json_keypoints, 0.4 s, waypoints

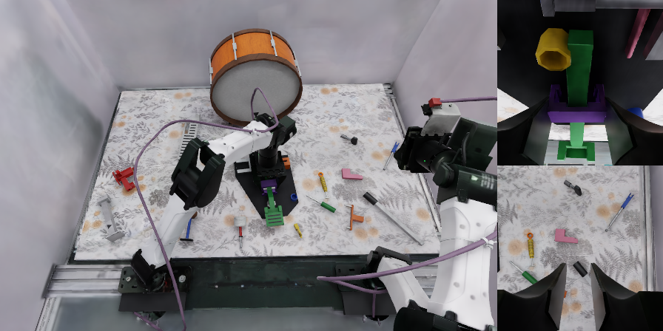R 256 -355 261, 82 1 -57, 1 -100 0, 25. L 291 -26 23, -4 0 -100, 12 -99 0, 52. Camera -126 23 853, 51 2 -86, 0 -100 -2
{"right": {"points": [157.3, -355.8, 329.7, 255.6, -332.3, 261.2, 255.9, -377.5, 261.0]}, "left": {"points": [296.5, -25.2, 143.3, 295.6, -61.6, 23.4, 286.8, 10.2, 23.5]}}

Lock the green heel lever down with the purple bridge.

{"right": {"points": [157.2, -355.2, 329.2, 255.6, -332.0, 260.7, 255.9, -377.0, 260.6]}, "left": {"points": [293.4, -26.5, 144.8, 292.7, -68.2, 24.7, 282.8, 15.1, 25.1]}}
